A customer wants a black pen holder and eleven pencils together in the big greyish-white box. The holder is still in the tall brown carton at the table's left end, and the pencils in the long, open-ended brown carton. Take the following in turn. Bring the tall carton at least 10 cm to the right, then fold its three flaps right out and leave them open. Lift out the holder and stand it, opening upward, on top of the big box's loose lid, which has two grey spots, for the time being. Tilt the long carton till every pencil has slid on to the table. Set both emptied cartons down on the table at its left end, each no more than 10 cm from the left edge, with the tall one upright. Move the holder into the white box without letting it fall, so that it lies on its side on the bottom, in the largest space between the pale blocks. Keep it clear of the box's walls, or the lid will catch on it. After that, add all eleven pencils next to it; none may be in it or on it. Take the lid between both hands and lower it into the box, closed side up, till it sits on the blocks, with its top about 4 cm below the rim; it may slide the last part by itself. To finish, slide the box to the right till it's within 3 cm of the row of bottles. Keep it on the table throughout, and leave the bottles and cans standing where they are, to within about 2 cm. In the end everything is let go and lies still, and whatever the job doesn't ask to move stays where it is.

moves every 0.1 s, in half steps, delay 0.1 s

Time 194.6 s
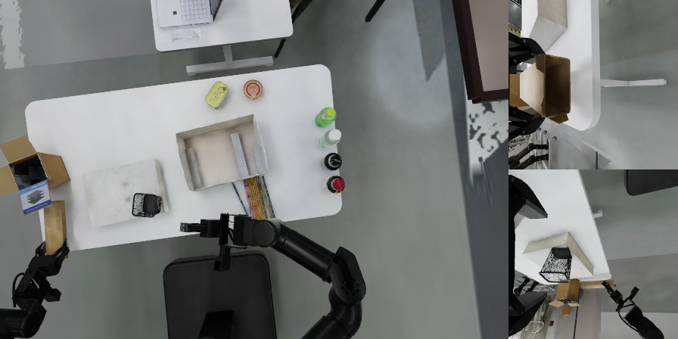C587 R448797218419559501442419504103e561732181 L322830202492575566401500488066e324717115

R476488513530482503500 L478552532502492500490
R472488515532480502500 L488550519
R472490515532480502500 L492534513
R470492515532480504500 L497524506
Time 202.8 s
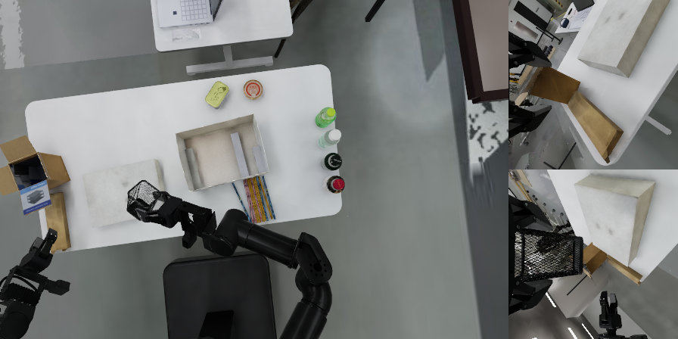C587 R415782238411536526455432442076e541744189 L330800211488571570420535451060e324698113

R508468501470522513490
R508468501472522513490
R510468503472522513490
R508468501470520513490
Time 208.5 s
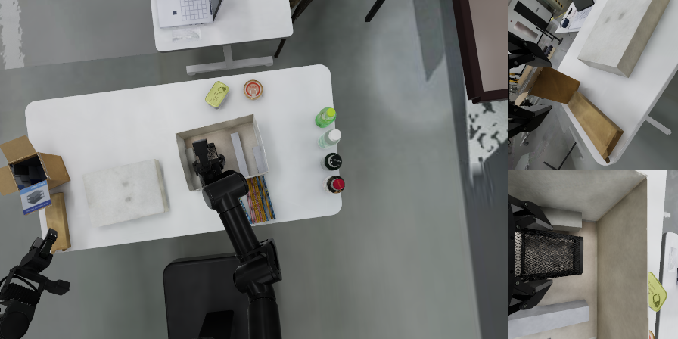C587 R461833277489590543597500525076e503757187 L330800211488571570420535451060e324698113

R494500499e509496505
R504500500500500498514
R506500503
hold
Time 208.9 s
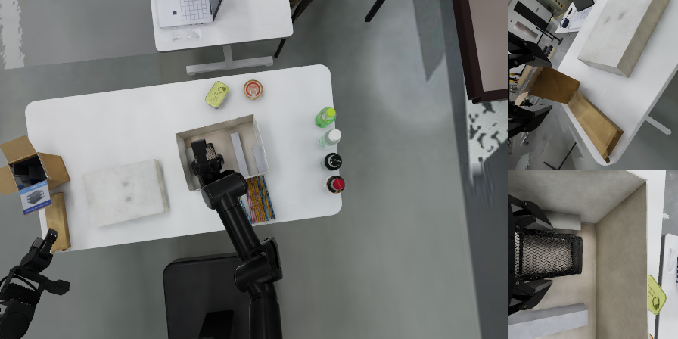C587 R459834277488589543597501525081e503756188 L330800211488571570420535451060e324698113

R500498502502500500494
R500498502502500500491
R500502500500500500493
hold
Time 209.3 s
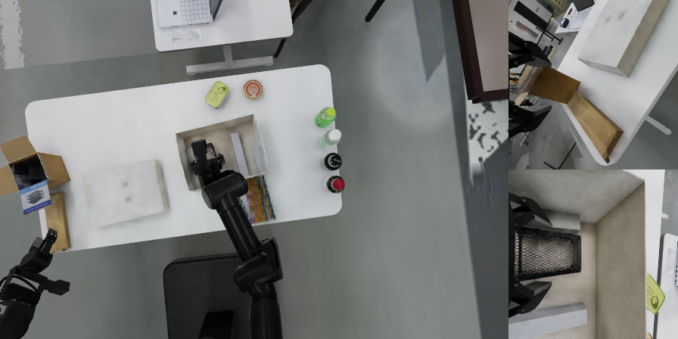C587 R459833277488589544597501525081e503756188 L330800211488571570420535451060e324698113

hold
R498496502
R498498502
R498500500500500500509
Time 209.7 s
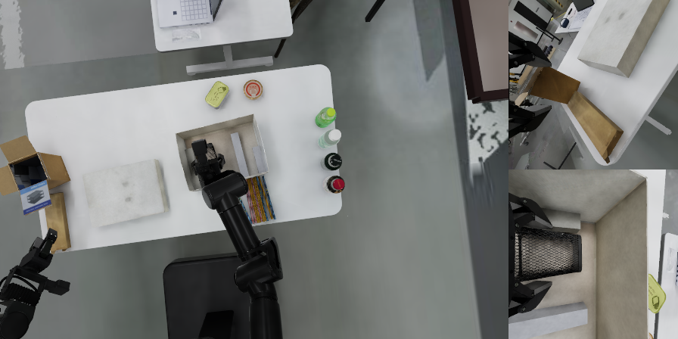C587 R460834277488589544597501525080e503756188 L330800211488571570420535451060e324698113

R500500500500500500509
R500500500500500500506
hold
hold
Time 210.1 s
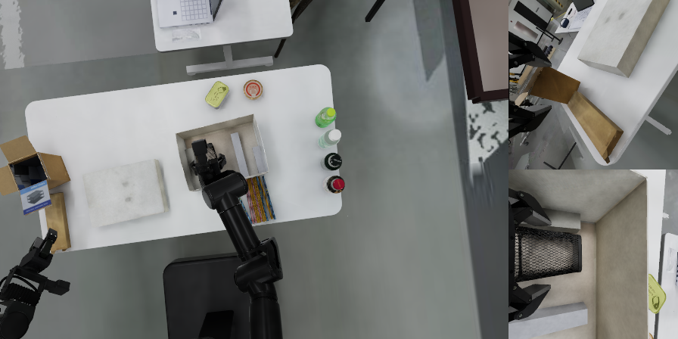C587 R460834277488589544597501525088e503756188 L330800211488571570420535451060e324698113

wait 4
R500466500
R500434502
R501416506
R508418503
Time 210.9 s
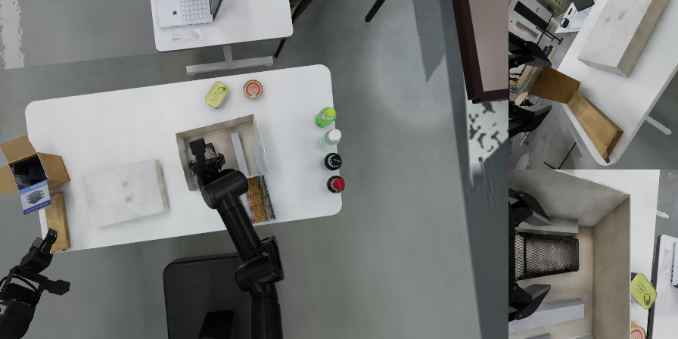C587 R459825277488589543597500525088e505756188 L330800211488571570420535451060e324698113

R516414500e535490510
R525412495e541490511
R547412495
R541410491
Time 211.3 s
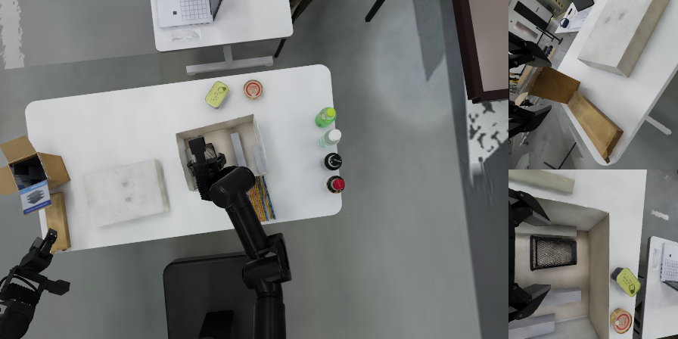C587 R462808275488590543597500526088e509755189 L330800211488571570420535451060e324698113

R538414486
R532416484e521490508
R513450491e523490509
R520486504
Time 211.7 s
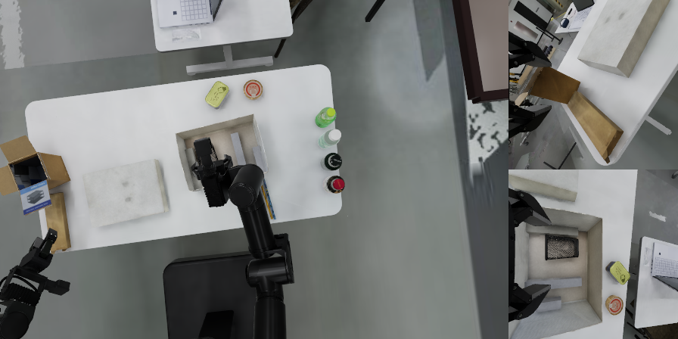C587 R468791272487589543597501526088e511754190 L330800211488571570420535451060e324698113

R506502501
hold
hold
R522512480500500496505
R543524461503500494505
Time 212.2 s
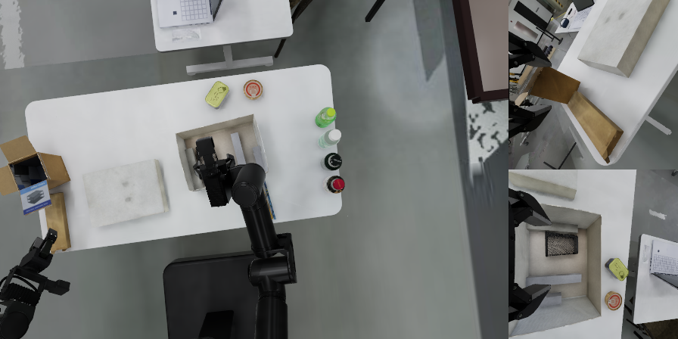C587 R470790272489589544597500525089e514754189 L330800211488571570420535451060e324698113

R550536451503500494500
R554538450501500492507
R554536448501500492506e569528456
R554536450501502492500e578522455
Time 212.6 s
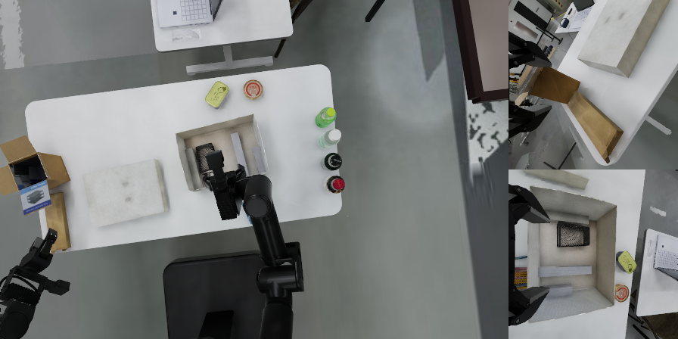C587 R479794264491588546597496525096e521761182 L330800211488571570420535451060e324698113

R558542452501502492506
R554544452501500492505
R545542455501500494500
R541548460501500494500e569500456
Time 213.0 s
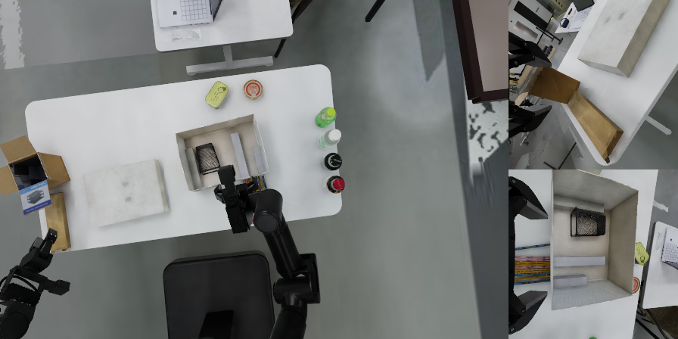C587 R489801255496588548596491525102e533766173 L330800211488571570420535451060e324698113

R541556462e577492456
R544550467501500492500
R533556472
R523566476e538494470
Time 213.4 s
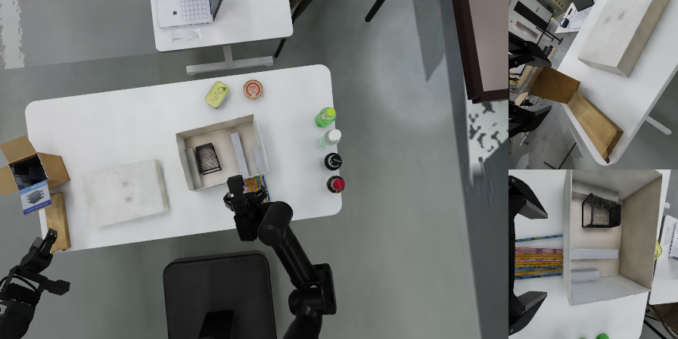C587 R495810249498587549596488524103e544766165 L330800211488571570420535451060e324698113

R521562478e537490478
R524562483
R518568484
R516568482
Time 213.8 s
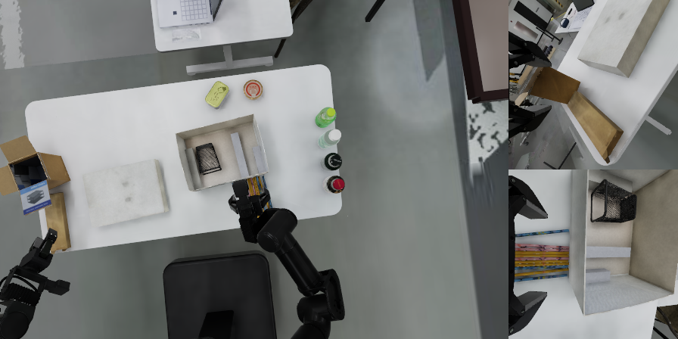C587 R499823247498587549596488524103e549765160 L330800211488571570420535451060e324698113

R512560485
R509550489
R507542491
R505534493
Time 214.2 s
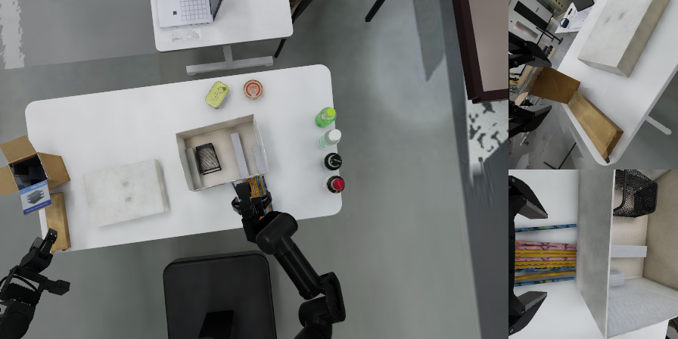C587 R501833245498587549596488524103e550766158 L330800211488571570420535451060e324698113

R505522494
R501518494
R500518496
R500520496
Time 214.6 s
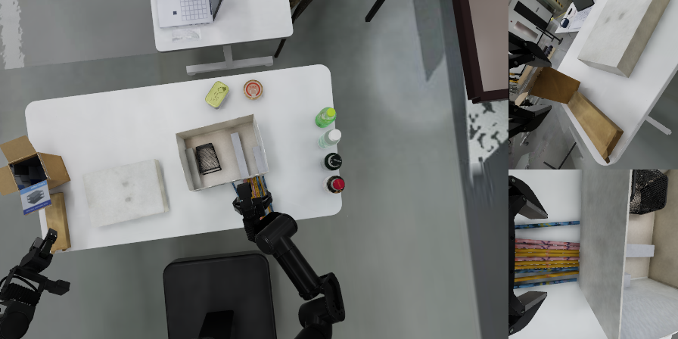C587 R502837244499587549596488524103e550766157 L330800211488571570420535451060e324698113

R498518496
R496518496
R496518496
R496516496
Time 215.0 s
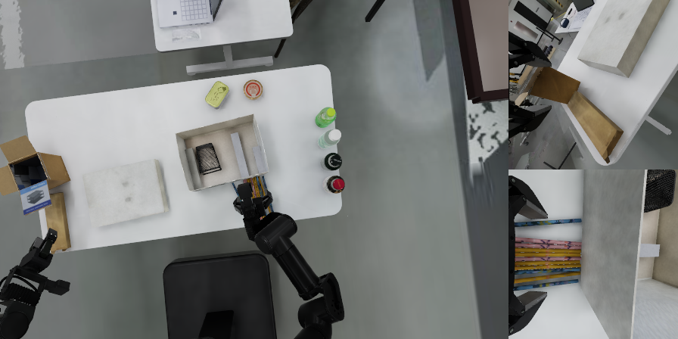C587 R502840244499587549596488524103e549766157 L330800211488571570420535451060e324698113

R496508496
R496504496
R496502498
R496502498
R496502498
hold
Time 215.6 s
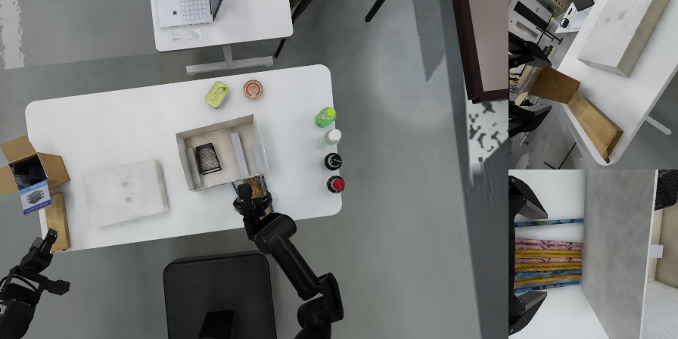C587 R502842244499587549596488524103e549767157 L330800211488571570420535451060e324698113

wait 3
R498506498
R498512496498498498500
R499512494
R498510498
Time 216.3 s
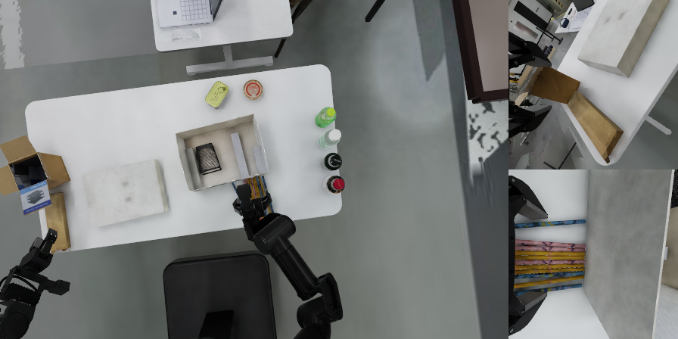C587 R501844243499588548596488525103e549767157 L330800211488571570420535451060e324698113

R498510500
R498510498498500500500
R502510498
R506508503
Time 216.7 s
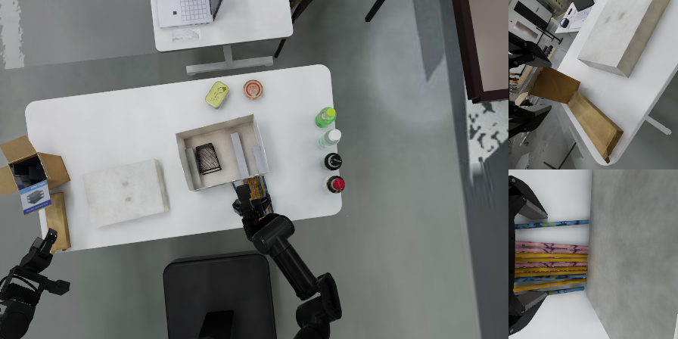C587 R501846242499588547596488525103e548768157 L330800211488571570420535451060e324698113

R511502507
R515500506
R519500506
R521500506
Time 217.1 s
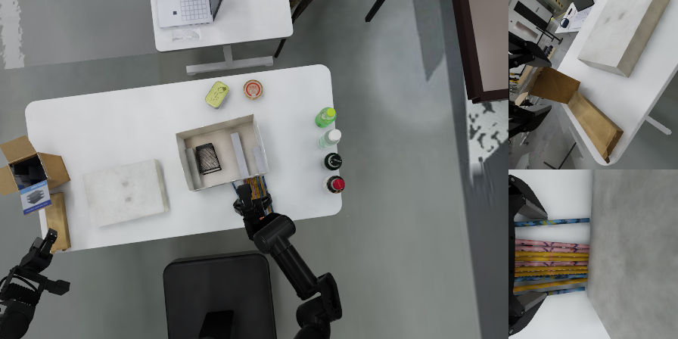C587 R502847243498588547596489526104e548767157 L330800211488571570420535451060e324698113

R500500500500500500500
R500500500
R500498500
hold
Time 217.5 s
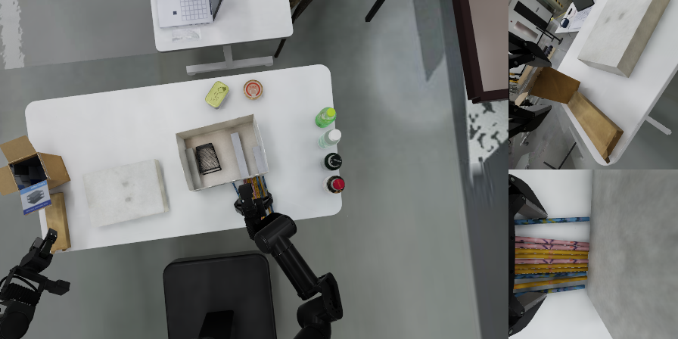C587 R502847243498588547596489526104e549767157 L330800211488571570420535451060e324698113

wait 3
R506496503
R507492505500502498500
R511494505
R513496508
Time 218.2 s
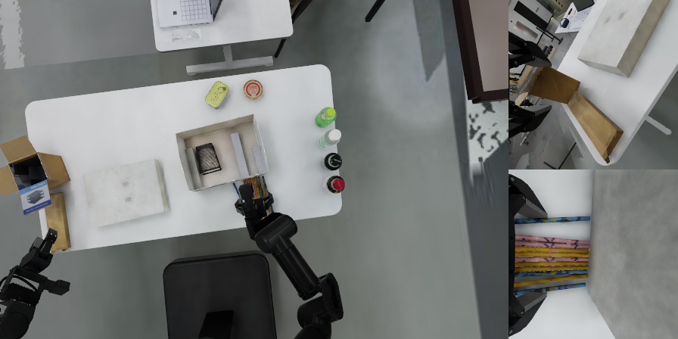C587 R503846243499589546596488525104e549767157 L330800211488571570420535451060e324698113

R513496508
R515498508
R515498508502502502500
R511502507499502508500
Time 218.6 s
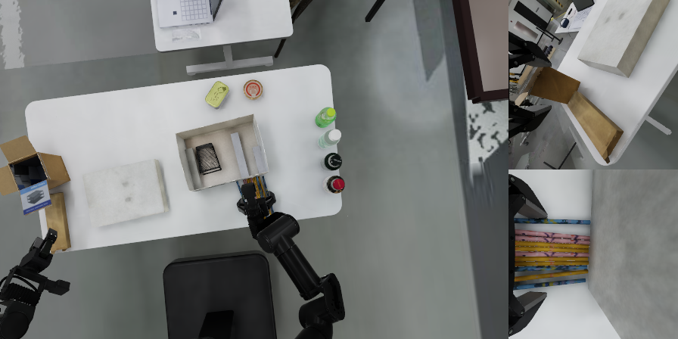C587 R505846244498589546596489525104e550766157 L330800211488571570420535451060e324698113

R506508503496500514500
R504510500496500514500
R506508501497502512500
R504508498497502506500
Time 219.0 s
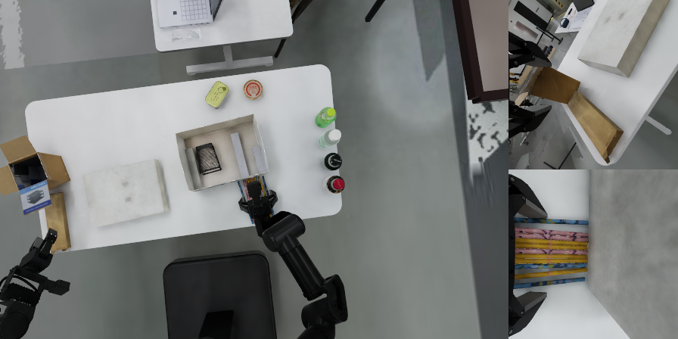C587 R506847244490589545597498525104e552765157 L330800211488571570420535451060e324698113

R504508500
R502510500
R500510500
R500500500
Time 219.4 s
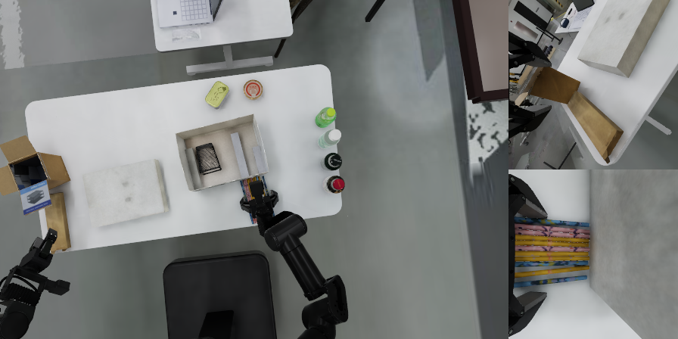C587 R507848244489589544597500524104e552765157 L330800211488571570420535451060e324698113

R500500500
hold
hold
hold
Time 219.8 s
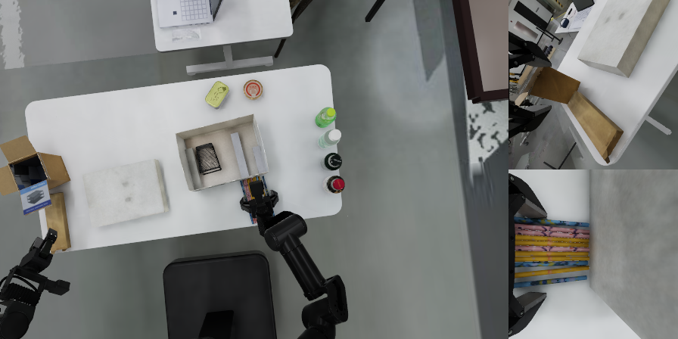C587 R507848244489589544597500524104e552765157 L330800211488571570420535451060e324698113

R500494498
R500488496
R502488496502500502492
R504492496502500500492
R503494494500500500485
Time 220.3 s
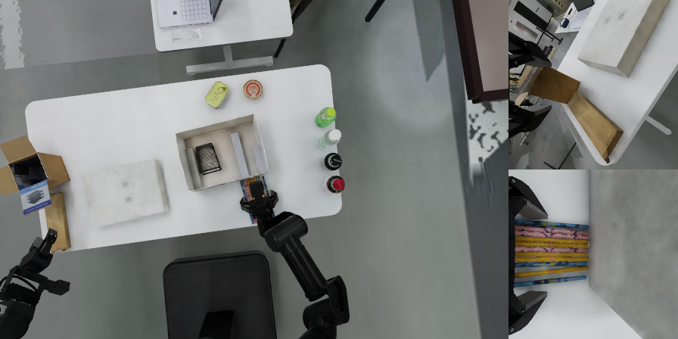C587 R506847244489589544597500525100e553764156 L330800211488571570420535451060e324698113

R503490494500500500490
R505490494500500500484
R505492494500500500488
R504492496500500500484
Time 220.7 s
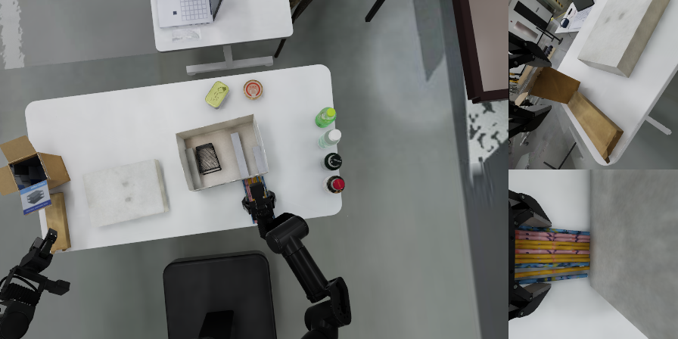C587 R507845243488589544597500525083e554764155 L330800211488571570420535451060e324698113

R504494496500500500486
R504496498500500498484
R502498498500500498484
R500498498500500500484
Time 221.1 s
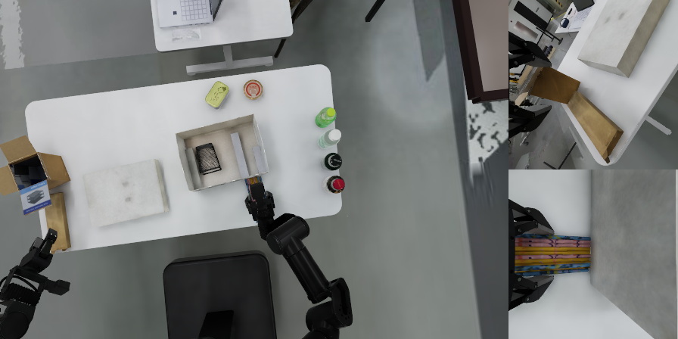C587 R507844242489589544597500525064e555764155 L330800211488571570420535451060e324698113

R500500498500500500484
R502500500500500500492
R502500500500500500492
R502500500500500500492
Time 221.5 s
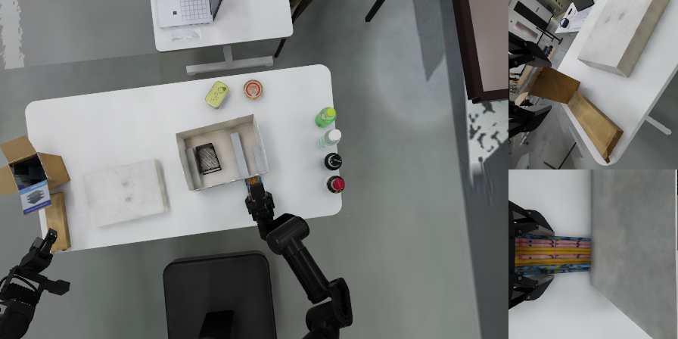C587 R507844242488589544597500525062e555764155 L330800211488571570420535451060e324698113

hold
R500502500
hold
hold
hold
hold
hold
hold
R500500500
R500498498
hold
R500500500
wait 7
R500496498500500500505
R500494498
R500492498
R502490500
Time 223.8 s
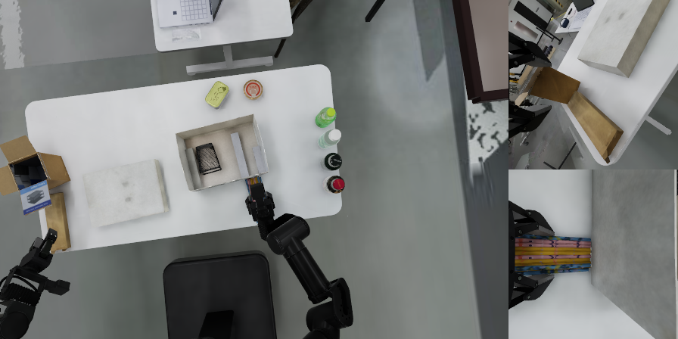C587 R507843242488589544597500525061e555763155 L330800211488571570420535451060e324698113

R502492500
R502492500
R502492498
R502492500
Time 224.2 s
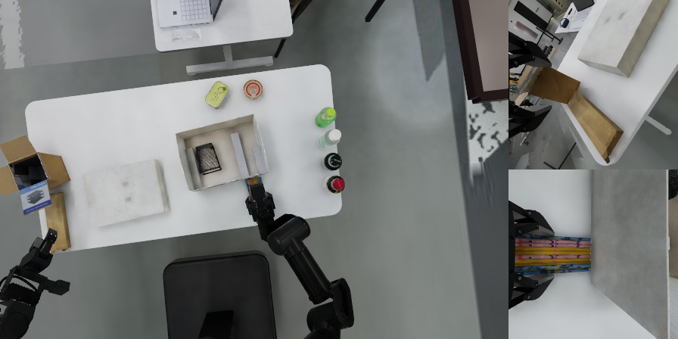C587 R507842241488589544597500525061e556763155 L330800211488571570420535451060e324698113

R502494500
R500492500
R502494500
hold
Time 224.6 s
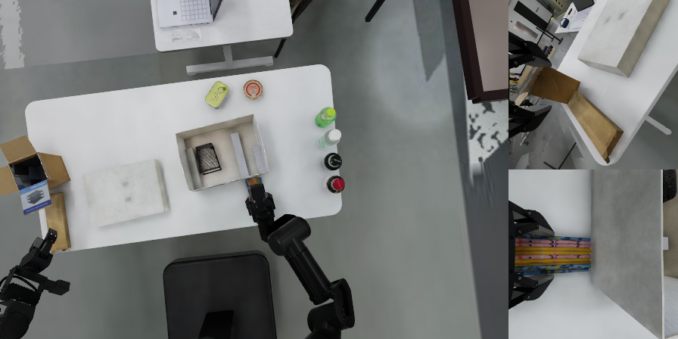C587 R507841241488589544597500525061e556763154 L330800211488571570420535451060e324698113

hold
hold
hold
R500500500500500500514
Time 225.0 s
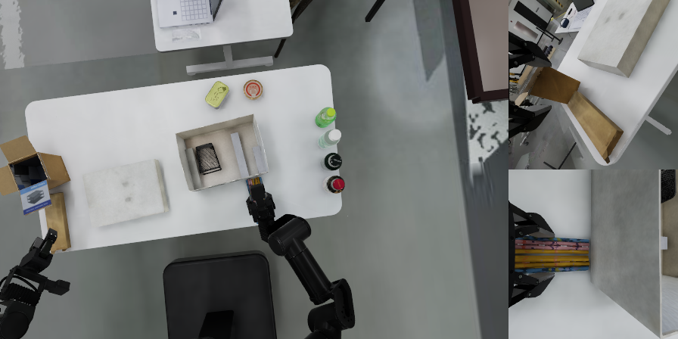C587 R507841241489589544597500525056e556763154 L330800211488571570420535451060e324698113

hold
R500500500500500500496
R500500500500500500490
R500500500500500500490
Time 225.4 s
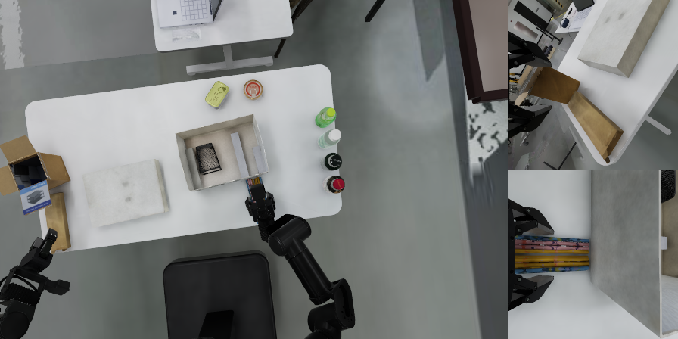C587 R507841241489589544597500525063e556763154 L330800211488571570420535451060e324698113

hold
hold
hold
hold
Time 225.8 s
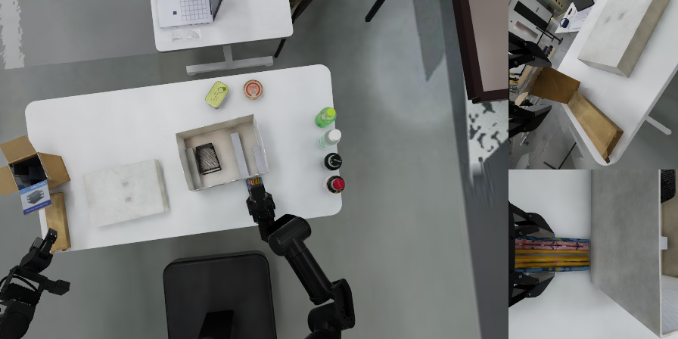C587 R507841241489589544597500525056e556763154 L330800211488571570420535451060e324698113

R500504504500500500515
R497508508500502500515
R495508509500502500523
R493508511502500502515
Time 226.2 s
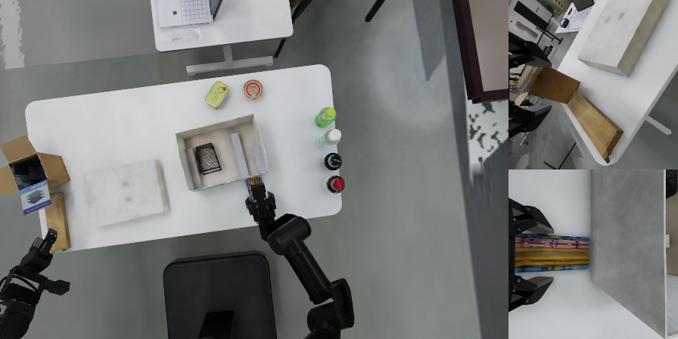C587 R508842242489589544597500524071e556763155 L330800211488571570420535451060e324698113

R495510507502500502509
R496514504
R494510501
R494506501
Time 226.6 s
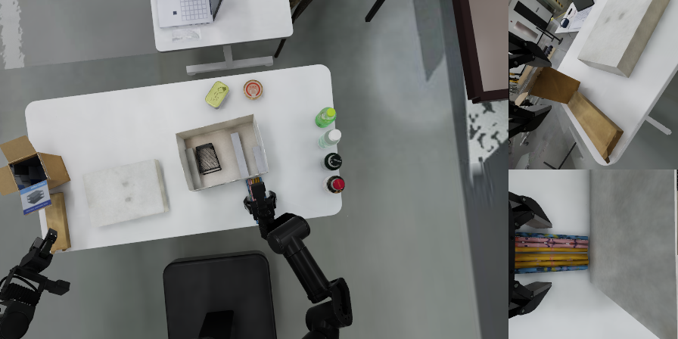C587 R508844243489589544597500524083e555764155 L330800211488571570420535451060e324698113

R496506502
R496508502
R496508502
R496508502
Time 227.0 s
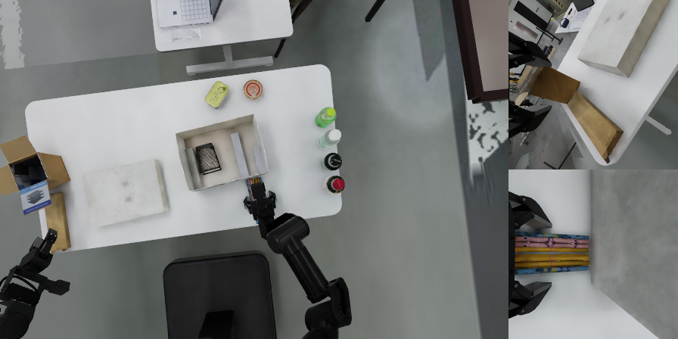C587 R508846243489589545597500524083e554764155 L330800211488571570420535451060e324698113

R496512500
R500500500
R500500500500500500500
R500498500
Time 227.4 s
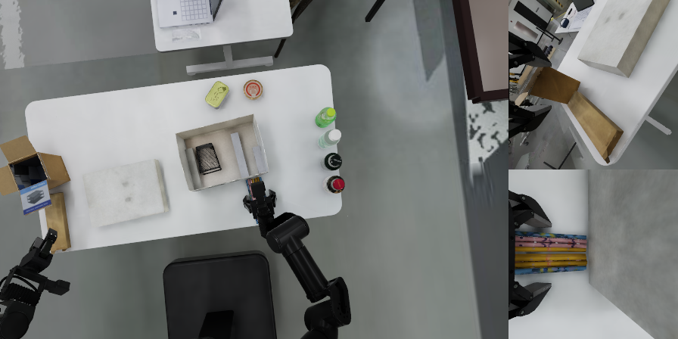C587 R507846244488588545597500524084e554764155 L330800211488571570420535451060e324698113

hold
hold
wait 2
R500494496498500500494
R501488494496498500494
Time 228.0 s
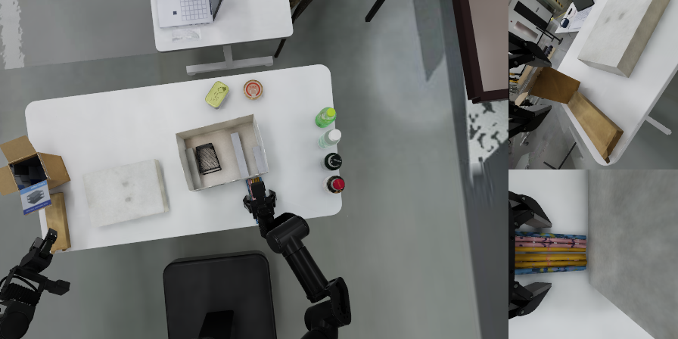C587 R507845244489588545597500524083e554764155 L330800211488571570420535451060e324698113

R502488498498498500484
R502490502500500498486
R502492502500500498484
R498494502502500500486
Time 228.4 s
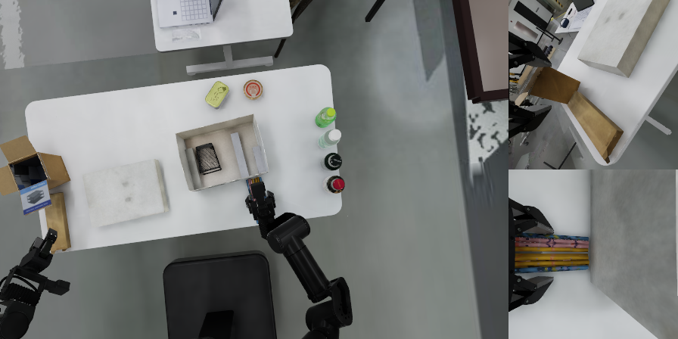C587 R508844243489589544597500525066e555763155 L330800211488571570420535451060e324698113

R500496504502500502484
R502500502500500500485
R502500500500500500490
R500500500500500500494
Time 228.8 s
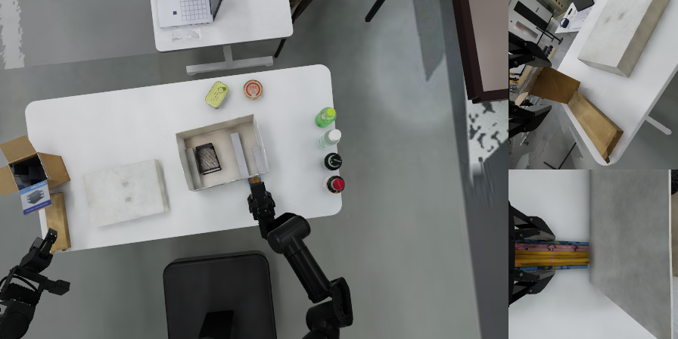C587 R508843243489589544597500525048e555763155 L330800211488571570420535451060e324698113

hold
hold
hold
hold
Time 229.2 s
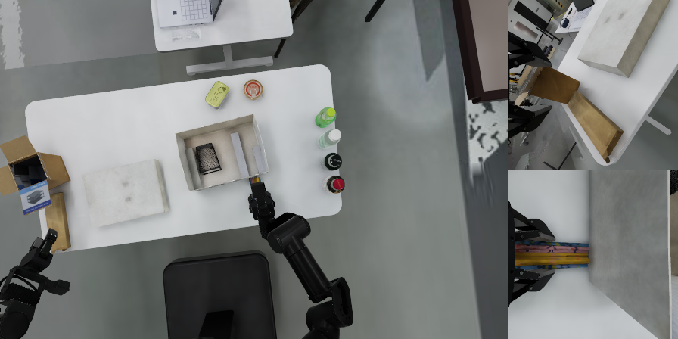C587 R508843243489589544597500525045e555763155 L330800211488571570420535451060e324698113

R498500500500500500492
R500500500500500500492
R500500500500500500492
R500502498500500500495
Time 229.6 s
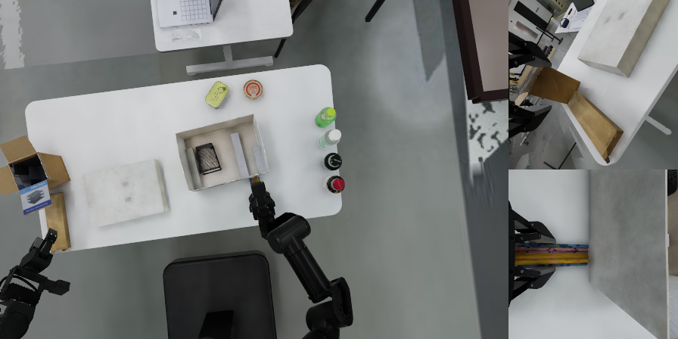C587 R508843243489589544597500525038e555763155 L330800211488571570420535451060e324698113

hold
hold
hold
R500498496
